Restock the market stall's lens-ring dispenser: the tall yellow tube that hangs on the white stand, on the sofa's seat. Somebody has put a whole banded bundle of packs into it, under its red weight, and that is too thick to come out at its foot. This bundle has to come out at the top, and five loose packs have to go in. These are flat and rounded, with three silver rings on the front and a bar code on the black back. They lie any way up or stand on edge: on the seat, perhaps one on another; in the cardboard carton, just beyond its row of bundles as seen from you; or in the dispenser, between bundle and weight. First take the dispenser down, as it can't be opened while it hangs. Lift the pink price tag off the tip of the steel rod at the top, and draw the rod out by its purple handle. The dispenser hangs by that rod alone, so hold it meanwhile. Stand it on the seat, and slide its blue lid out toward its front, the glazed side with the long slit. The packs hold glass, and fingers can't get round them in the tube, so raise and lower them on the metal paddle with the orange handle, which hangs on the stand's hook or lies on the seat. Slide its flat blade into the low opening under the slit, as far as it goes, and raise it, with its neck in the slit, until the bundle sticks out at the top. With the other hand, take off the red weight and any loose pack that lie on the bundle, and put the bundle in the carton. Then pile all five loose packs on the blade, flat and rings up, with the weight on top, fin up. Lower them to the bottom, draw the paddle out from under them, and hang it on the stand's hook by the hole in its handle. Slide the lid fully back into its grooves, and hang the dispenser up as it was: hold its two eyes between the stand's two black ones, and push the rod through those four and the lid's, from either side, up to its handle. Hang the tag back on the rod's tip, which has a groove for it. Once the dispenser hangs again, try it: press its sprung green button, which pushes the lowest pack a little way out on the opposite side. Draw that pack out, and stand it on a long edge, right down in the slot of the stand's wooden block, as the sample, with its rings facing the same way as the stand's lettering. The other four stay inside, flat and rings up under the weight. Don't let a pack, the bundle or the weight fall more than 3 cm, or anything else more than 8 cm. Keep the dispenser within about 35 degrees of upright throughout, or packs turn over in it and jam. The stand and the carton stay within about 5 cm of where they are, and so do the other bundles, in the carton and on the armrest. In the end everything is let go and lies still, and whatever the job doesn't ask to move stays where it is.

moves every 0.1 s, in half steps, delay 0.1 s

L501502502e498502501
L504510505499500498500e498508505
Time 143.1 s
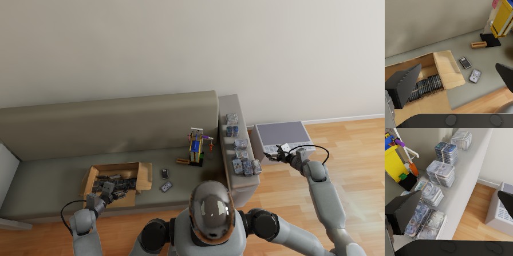C556 R613774391459558570588503548099e647736248 L397778341525559576595498470099e412749202

L509522512501500496500e493516511
L514532521500502494500e489522517
L518540525499502492500e485530523
L522548532498504490500e482536528
L530556536496506489500e480538533
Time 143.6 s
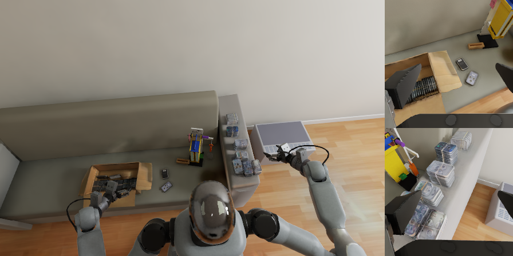C556 R613774391459558570588503548099e647736248 L401787346531558575594492468099e410755206

L538562539496506489500e480540537
L548568544496506489500e481542541
L558574547495510491500e477544549
L564576547493512492500e475542554
L570576547492512495500e474540558
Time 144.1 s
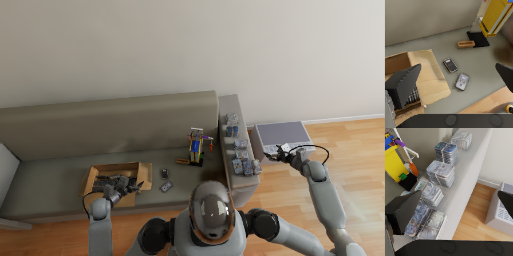C556 R613774391459558570588503548099e647736248 L414805357541559570591482462099e404765218

L576578545490514497500e474536563
L581578541491518499500e471532568
L577580536490518502500e472526570
L575580530489518506500e472522570
L570578522489520510500e472516570
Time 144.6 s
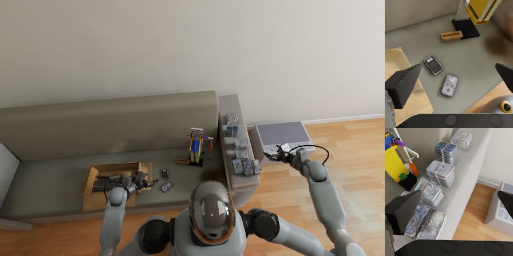C556 R613774391459558570588503548099e647736248 L435826367550565557584479450099e397773234

L563576515490520512500e472510570
L553576511488520515500e474504569
L541576502489520517500e475498566
L529572498490518519500e477494559
L517570494490516521500e478490557
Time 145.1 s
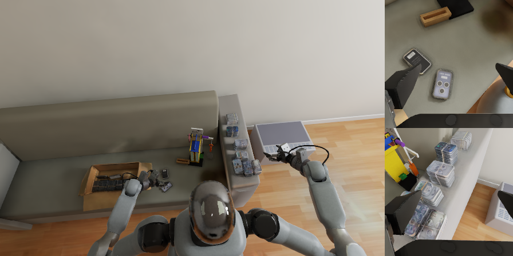C556 R613774391459558570588503548099e647736248 L448845369549577541576485437099e391774251

L505566492493516522500e481486552
L496562489493516522500e481484547
L490554489493514522500e483484542
L481548490495510521500e485484535
L477542489496508518500e487484528
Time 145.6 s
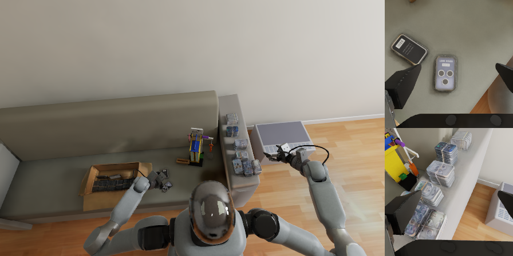C556 R613774391459558570588503548099e647736248 L448860366538587531570495428099e387771262

L476536487497508514500e489486523
L478526491496506512500e492488518
L481520494497504510500e495490515
L487510500500502506500e496494508
L492504501e499496503
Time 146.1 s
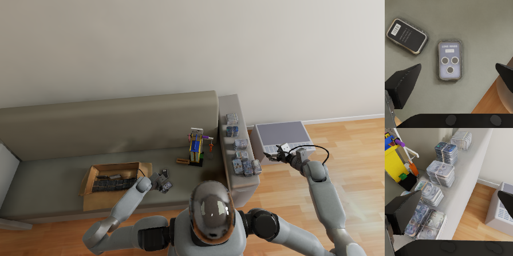C556 R613774391459558570588503548099e647736248 L443866364531591527566500425099e385768267

hold
hold
hold
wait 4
L499532503500500500486
L496562508500498500486
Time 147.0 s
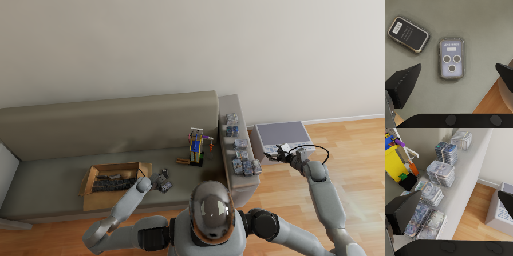C556 R613774391459558570588503548099e647736248 L443868365530591528566501425095e385769268

L498576507498496501482
L495572510498496501489
L502554510500498500494e515522522
L503542509e510514522
L505520507
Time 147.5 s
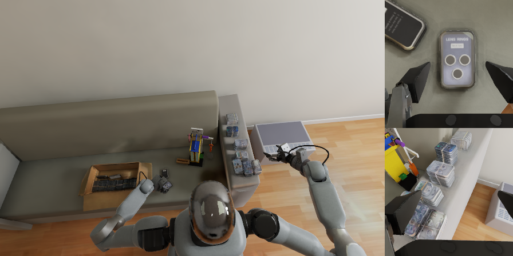C556 R613774391459558570588503548099e647736248 L443883367529591528567501426077e389775271

L503506501
L501500502500498500460
L501500502499500498460
L503500501499500498460
L503500501500500500460
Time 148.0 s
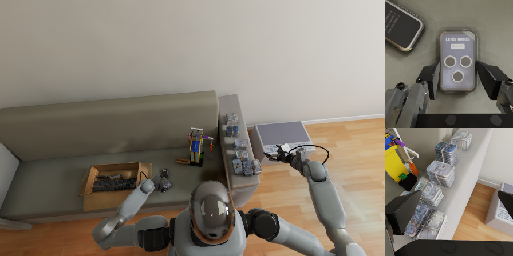C556 R613774391459558570588503548099e647736248 L443884367530591527568500426051e390776272

L502500499500500500460
L504500499499500498460
L511474494499514498490
L517450488500528500490
L519458489503540501490
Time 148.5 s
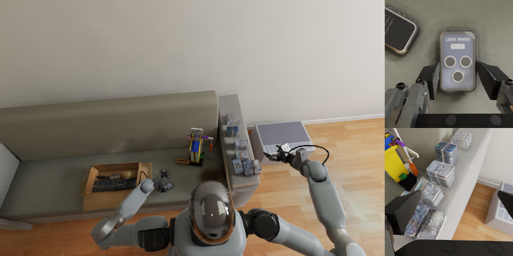C556 R613774391459558570588503548099e647736248 L445880366532592524560500420051e389774274

L529484479502548499490
L525500474498548501490
L515504477499546503490
L519502482501546502490
L523504477500546500490
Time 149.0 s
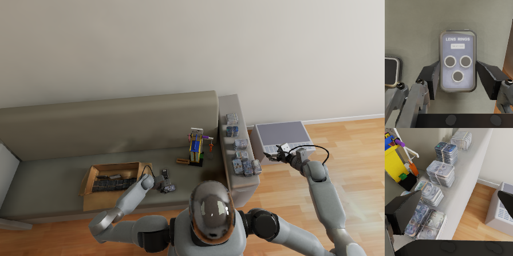C556 R613774391459558570588503548099e647736248 L452878360540591508520500402051e387771281

L522504479500546500490
L520506480498548501490
L518516485500540500490
L512526487501532502490
L504530488499518503490
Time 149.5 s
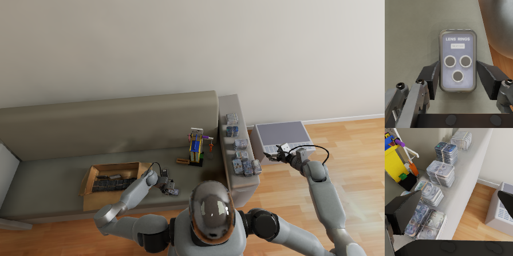C556 R613774391459558570588503548099e647736248 L458881354540591492480500402051e389772288

L501526497
L494516500
L495508498
L497504499
L499504498
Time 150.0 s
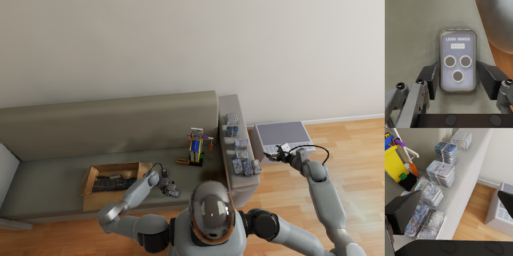C556 R613774391459558570588503548099e647736248 L458884354540591491478500402051e391774290

L499502496
L497502497
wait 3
L497500499500500500524
L498500501500500500524
L500500500500500500521
L500500500500500500506
hold
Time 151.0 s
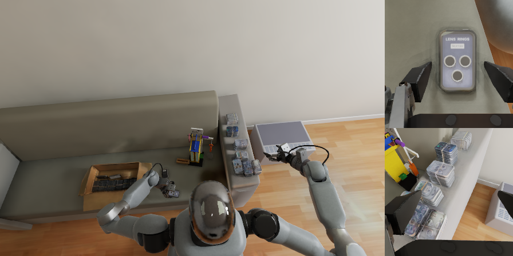C556 R613774391459558570588503548099e647736248 L458884354540591491478500402074e390773289

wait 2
L499466503
L499434503
L486434537501492504500
L476454562501484508500
L465474574502480512508
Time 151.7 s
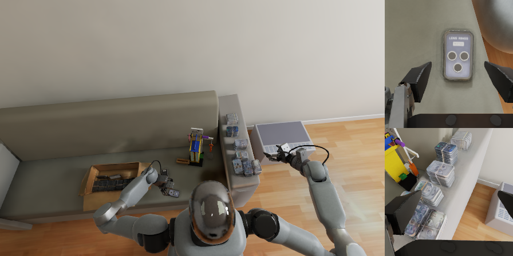C556 R613774391459558570588503548099e647736248 L454874359536593492484498401074e389771291

L462488578502478512508
L458494579500476513511
L455494580501476515507
L455494582503478514510
L457494580500478513507
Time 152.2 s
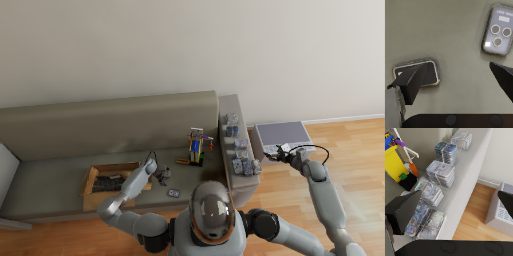C556 R613774391459558570588503548099e647736248 L444872379525597500504499400088e392771299

L454494578500476513510
L455494580501476515507
L472496546501484508500
L493498515
hold
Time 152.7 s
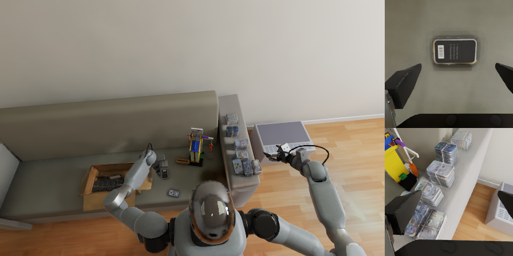C556 R613774391459558570588503548099e647736248 L436871392517599503519500402098e397772307

hold
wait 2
R450512491491500527500 L506524504
R397524480483500553500 L510548505
R378536474480500561500 L515558501497502499500
R377534472480500561500e510470516 L508556499
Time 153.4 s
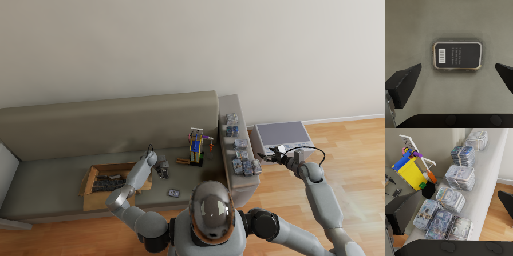C556 R596777388442549565582535546099e647736249 L438878393518598503519500402098e400775309

R376532470477502559500e514460521 L504544501
R374538465474502558500 L503538497
R371528462476504556500 L502520499
R370526460473506555500 L501508497
R365514457472508553500 L500500500501502502460
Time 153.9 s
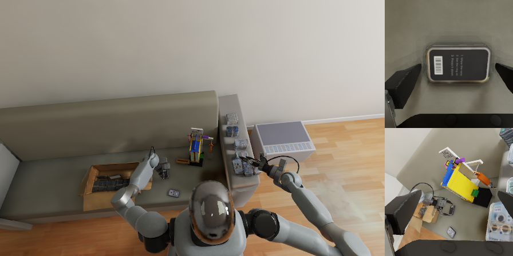C556 R565782382425524562551580530099e650732258 L439886393517598503519499402098e403778310

R367514455472508551500 L503500501502502499460
R366508453474508550500 L504500501502502499460
R365510451471510549500 L501500497500500500460
R367514450470506547500 L502500499500500500460
R368526446471504543500e426470835 L500500500500500500460
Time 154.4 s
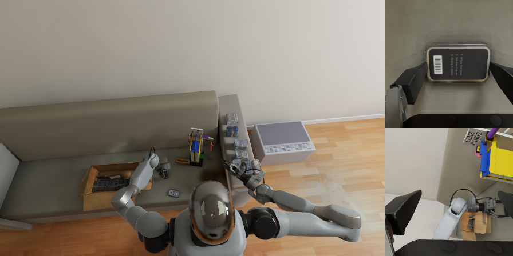C556 R535781375427504568511599507099e650729289 L439886394517598503519500402083e403778310

R350540444472496540500e402568753
R343532449473492542500e402624670
R366530466481486530500 L502464499
R393528486488478519500 L502428499499500498490
R442518498495486508500 L503444508
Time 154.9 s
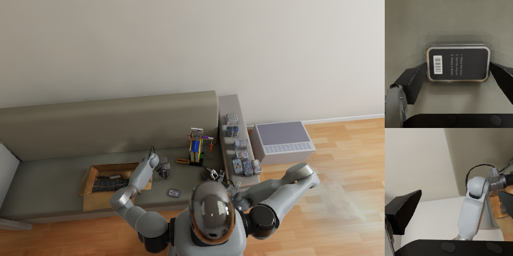C556 R501790365420495560483598485099e634738334 L438880392517598502519498402083e402777309

R485506505 L504476511
hold
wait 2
R503500501e502498499
R511496507506500498500e508488497
R523490515511498494500e514472493
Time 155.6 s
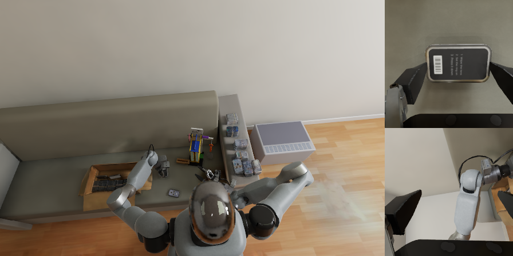C556 R500790366419495559484598487099e632739335 L439877393518598503519500402083e400775309

R537486525516498490500e522456485
R550480531519500489500e528448477
R559476534521500488500e531442469
R566472536524500485500e536438459
R573468537526500484500e538436448
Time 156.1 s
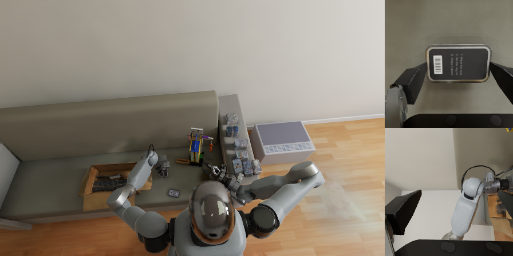C556 R512784373418492556494600505099e639728329 L439877393518598503519500402083e400775309

R577464536526502484500e541440436
R581462535526504484500e539450426
R580458528527504486500e539460415
R578460523525504487500e537474408
R572464516524506489500e532490406
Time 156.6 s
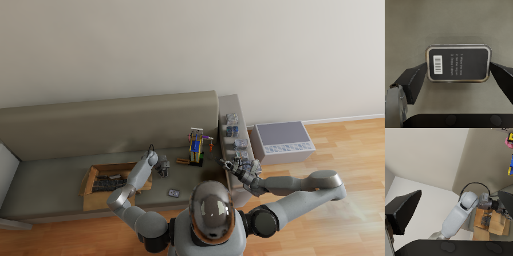C556 R532774379417490555507596529099e648718310 L439877393518598503519500402083e400775309

R562464512523506492500e527510405
R547470506521504494500e522528409
R532472501520502497500e515544418
R518476498518500498500e509556426
R506476498519500499500e502564442
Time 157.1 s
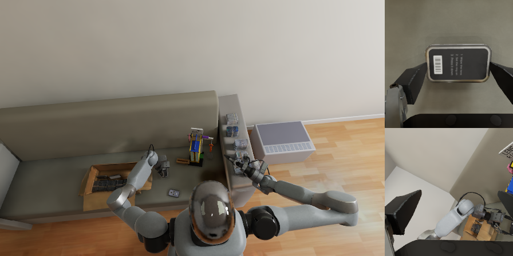C556 R542767380417484554513588546099e653722292 L439877393518598503519500402083e400775309

R487480494520496501500e497586446
R468484488520492503500e493620434
R453480487523490504500e487654424
R442478487521488505500e481680413
R445482488514488503500e478694393
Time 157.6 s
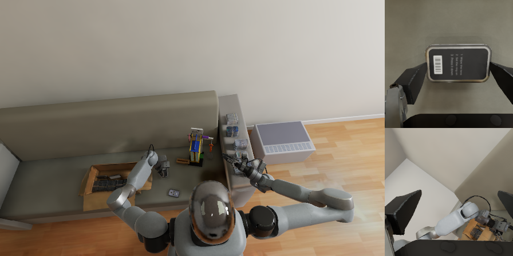C556 R534762378415474546508579560099e652725297 L439877393518598503519500402083e400775309

R450484491513488502500e475704377
R452486490513490502500e471714368
R461488491511492500500e471720355
R470492494506494500500e472720342
R482496498e475720332
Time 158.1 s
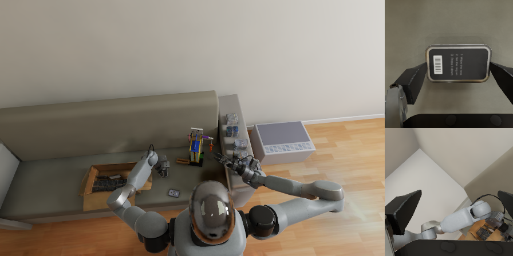C556 R523759375412469536502573568099e650729306 L439877393518598503519500402083e400775309

R493498498e478716323
Re479714318
Re479714318
Re479714318
Re479714318
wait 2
R502502499e499500503
R504502501e500496500
R510504503501500497500e501490497
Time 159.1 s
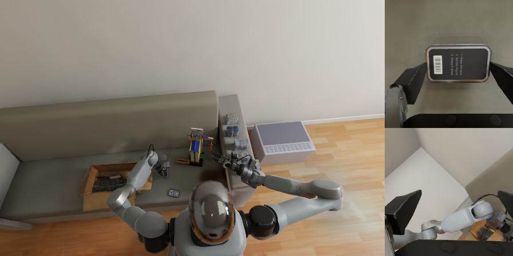C556 R522759375412469535502573568099e650729307 L439877393518598503519500402083e400775309

R515506505502500493500e504484492
R520508508503502490500e506480487
R524508508503504490500e506478483
R529510509500504489500e507476478
R533510509500506489500e508476474
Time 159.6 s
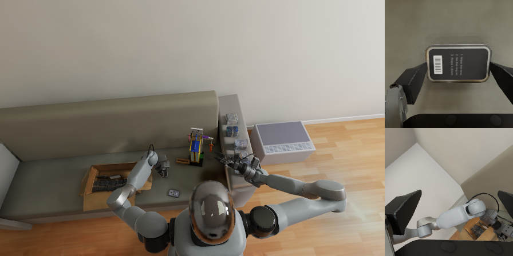C556 R528760377410476537509571569099e651725304 L439877393518598503519500402083e400775309

R538508510501506491500e508478469
R538508510501506491500e507482468
R540506511501508491500e508486463
R541506513500510494500e508494459
R538504510499510496500e506502459
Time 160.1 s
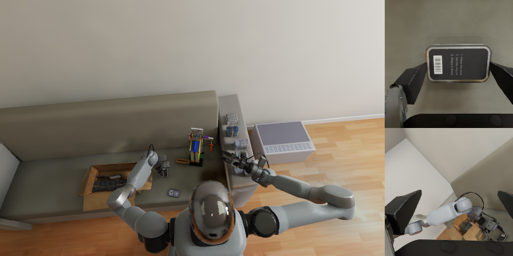C556 R538762379411482543519570569099e653721296 L439877393518598503519500402083e400775309

R532504507499508498500e505508462
R525502506500508500500e503514467
R518502504499506503500e504522469
R509500501498504505500e502532470
R500500500498502507500e501546468
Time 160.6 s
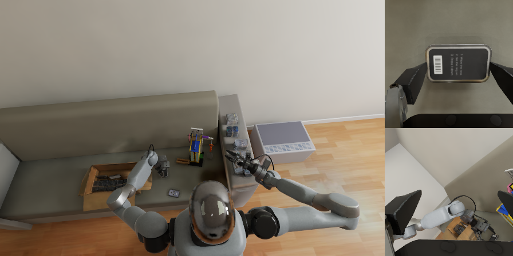C556 R543762381414482548523571567099e654722290 L439877393518598503519500402083e400775309

R491500499499502509500e500562464
R478506493498496505500e501602434
R475498496499498509500e502628416
R466490495500496511500e498632424
R454490491500492511500e494638430
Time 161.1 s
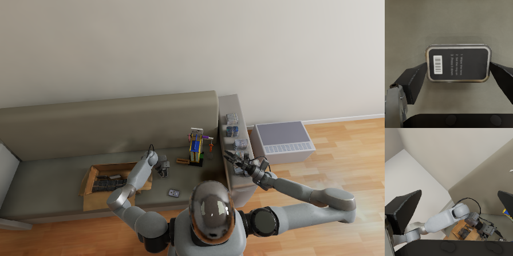C556 R539762380415477547518572567099e653723296 L439877393518598503519500402083e400775309

R445488488500490511500e491642435
R451486488501490508500e491640429
R458490490500490506500e490640421
R460492489500490506500e491642416
R464492490501492504500e491644412
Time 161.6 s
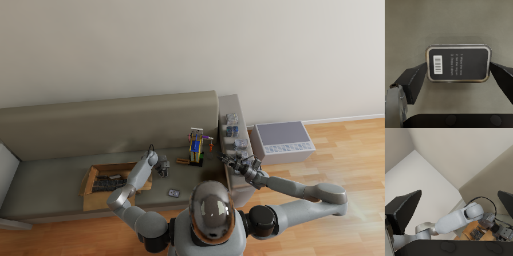C556 R527759377413471539506573568099e651728303 L439877393518598503519500402083e400775309

R471494491501494504500e494642402
R478494493501494502500e497642397
R485498495e498638390
R495500498e501636385
R497500497e500636383
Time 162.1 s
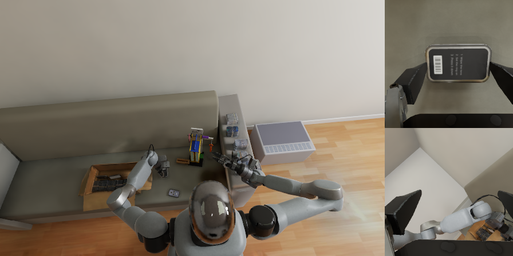C556 R523758376412470536503573568099e650729306 L439877393518598503519500402083e400775309

Re500636383
Re500636383
Re500636383
R502500499502498499500e500498500
R508498499507496491500e505490485
R522498501511494479500e512478464
R539496509516496469500e517470441
R557502516522498460500e517470424
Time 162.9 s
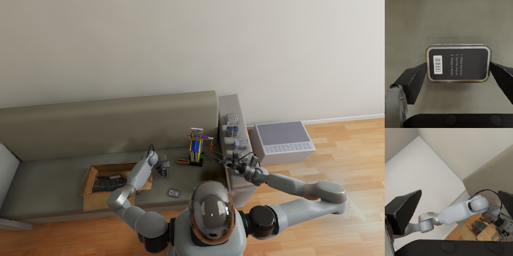C556 R526759374406481530509567574099e652726299 L439877393518598503519500402083e400775309

R577512525523502451500e516474409
R603522537522510443500e511482396
R630530548520518437500e506494387
R657532556515526437500e496512384
R681530560512536440500e489524387
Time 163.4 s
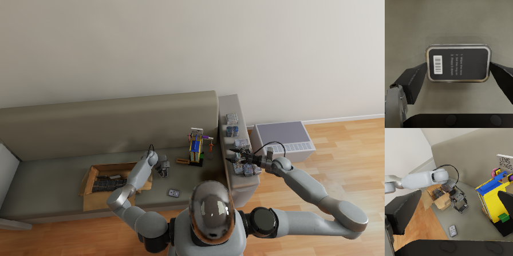C556 R554769382411527538546539580099e653724275 L439877393518598503519500402083e400775309

R698522553510542445500e483534394
R702512541506546451500e477544406
R692504530505546460500e476548422
R665498514504540469500e476544439
R627496505501530478500e481536458
